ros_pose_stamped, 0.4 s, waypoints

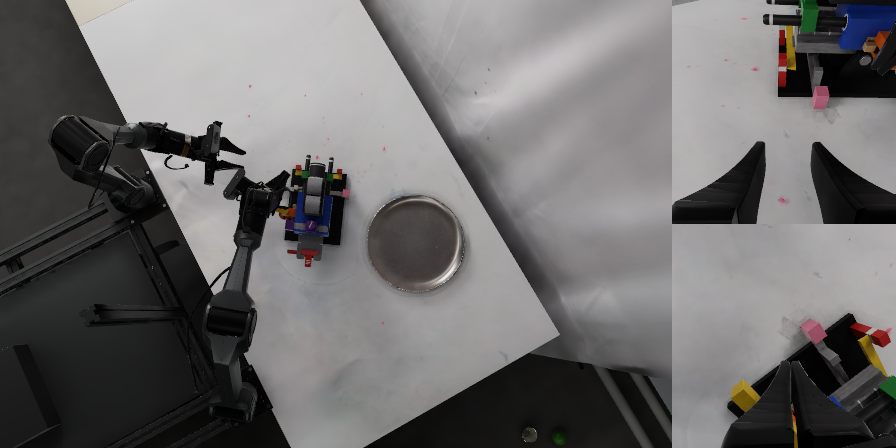R 305 107 101, 14 21 -97, 90 38 22, 0. L 279 241 87, 69 -48 -55, -57 -82 0, 33. Camera 310 -223 1442, 8 14 -99, 88 -48 0
right_pose: {position: {x: 0.3049, y: 0.1070, z: 0.1007}, orientation: {x: 0.540, y: 0.832, z: 0.128, w: 0.003}}
right_gripper: {position: 0.0000}
left_pose: {position: {x: 0.2788, y: 0.2409, z: 0.0866}, orientation: {x: 0.839, y: -0.262, z: 0.454, w: 0.145}}
left_gripper: {position: 0.0332}

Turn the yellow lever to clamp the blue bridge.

right_pose: {position: {x: 0.3029, y: 0.1096, z: 0.0990}, orientation: {x: 0.533, y: 0.836, z: 0.131, w: 0.004}}
left_pose: {position: {x: 0.2814, y: 0.2412, z: 0.0889}, orientation: {x: 0.838, y: -0.262, z: 0.457, w: 0.143}}
left_gripper: {position: 0.0341}
